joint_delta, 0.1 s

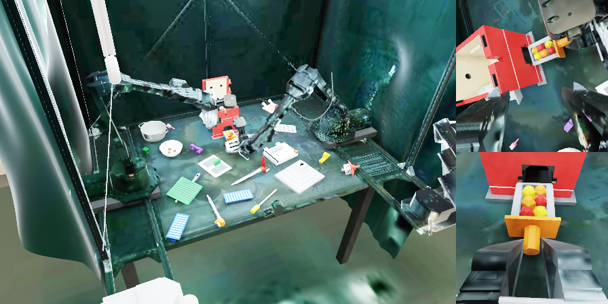R joints 10 42 1 -61 76 132, 93 -9 28, 86 2 -51, 3 -100 2, 15. L joints 1 -9 32 41 38 -2, 90 76 193, 40 -54 -74, -78 22 -59, 55. Camera -1021 484 936, 73 -30 -62, -38 -93 0

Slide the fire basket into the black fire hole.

R499492508500500502485
